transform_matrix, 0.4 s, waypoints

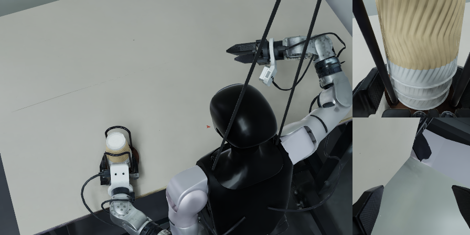R 313 -135 234, 46 83 -32, -21 45 87, 81. L 239 235 35, 95 -26 -15, -27 -96 -8, 72. Camera -387 325 1313, 46 -19 -86, -38 -92 0
right matrix: -0.866 -0.208 0.456 0.313 0.328 0.453 0.829 -0.135 -0.379 0.867 -0.324 0.234; gripper: 0.081
left matrix: 0.127 -0.273 0.953 0.239 -0.121 -0.958 -0.259 0.235 0.985 -0.082 -0.155 0.035; gripper: 0.072

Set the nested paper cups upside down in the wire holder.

right matrix: -0.866 -0.207 0.456 0.312 0.328 0.453 0.829 -0.135 -0.378 0.867 -0.324 0.234; gripper: 0.082
left matrix: 0.171 -0.276 0.946 0.237 -0.106 -0.959 -0.261 0.233 0.980 -0.055 -0.193 0.024; gripper: 0.082
